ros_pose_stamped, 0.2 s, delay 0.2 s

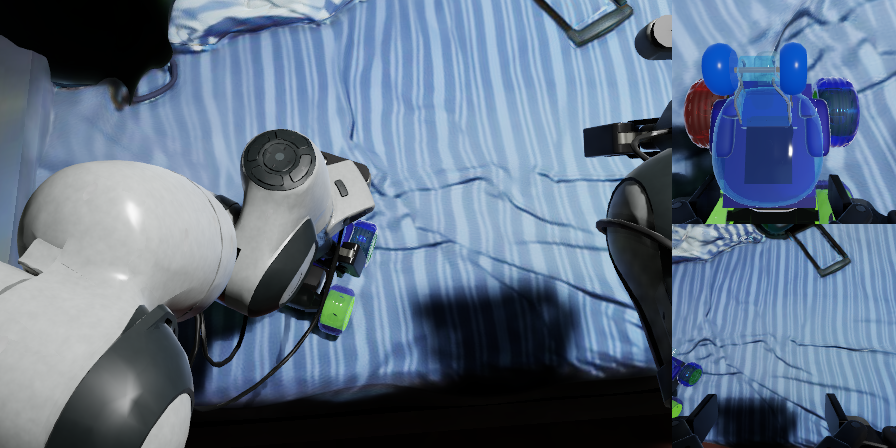R 346 -299 376, 46 4 -89, 1 -100 -3, 90. L 373 38 64, 12 -6 -99, -41 -91 1, 89. Camera -61 34 1095, 43 -3 -90, -7 -100 0
right_pose: {position: {x: 0.3456, y: -0.2987, z: 0.3761}, orientation: {x: -0.972, y: -0.003, z: -0.235, w: 0.018}}
right_gripper: {position: 0.0896}
left_pose: {position: {x: 0.3734, y: 0.0384, z: 0.0636}, orientation: {x: 0.976, y: -0.209, z: 0.066, w: 0.018}}
left_gripper: {position: 0.0894}

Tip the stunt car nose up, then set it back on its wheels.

left_pose: {position: {x: 0.3755, y: 0.0404, z: 0.0625}, orientation: {x: 0.977, y: -0.204, z: 0.068, w: 0.014}}
